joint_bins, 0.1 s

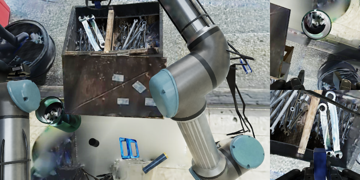R joints 105 -54 38 -87 -86 18, 716 38 384, 20 12 -97, 3 99 13, 24. L joints 81 -107 100 -103 -88 -5, 463 376 408, 34 -2 -94, 7 100 0, 61. Camera 4 -7 1064, 38 1 -93, -28 -95 -13

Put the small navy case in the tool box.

131 133 121 129 127 135 1 128 128 128 128 128 128 181
